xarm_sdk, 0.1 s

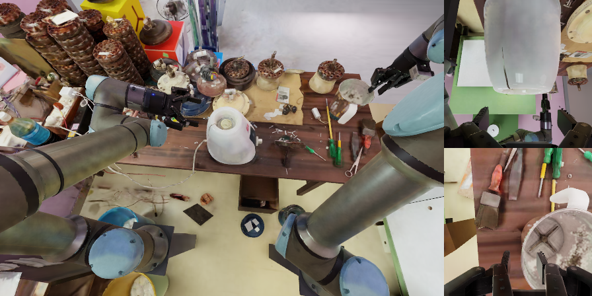R 658 -522 175, 0 11 -99, 2 99 11, 37. L 433 145 266, 5 -94 -35, 100 5 0, 88. Camera 77 10 773, 42 8 -91, 10 -99 -4
right.set_servo_cartesian([657.8, -522.5, 174.9, 173.8, -0.1, 178.9])
right.set_gripper_position(357)
left.set_servo_cartesian([432.9, 145.2, 266.3, -179.6, 69.8, 93.2])
left.set_gripper_position(850)

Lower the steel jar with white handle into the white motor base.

right.set_servo_cartesian([657.9, -520.9, 159.9, 173.7, -0.2, 178.9])
right.set_gripper_position(353)
left.set_servo_cartesian([432.8, 145.2, 266.0, -179.4, 69.7, 93.5])
